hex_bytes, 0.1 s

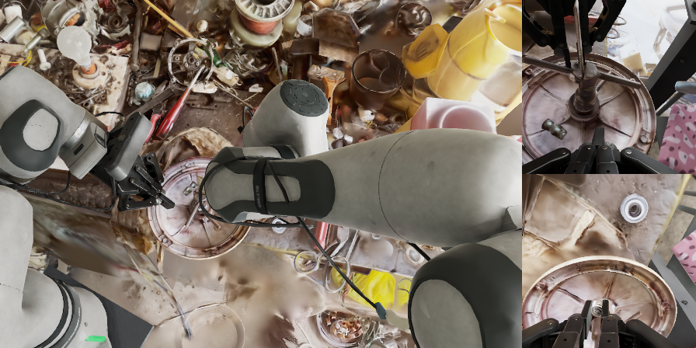R -67 955 362, -35 94 -6, 3 -5 -100, 15. L -178 956 353, 63 71 -32, -27 -18 -95, 0. Camera 1013, 0 92 40, 100 0 0

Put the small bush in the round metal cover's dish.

80180480E800800800FFF800800800800800800FE9
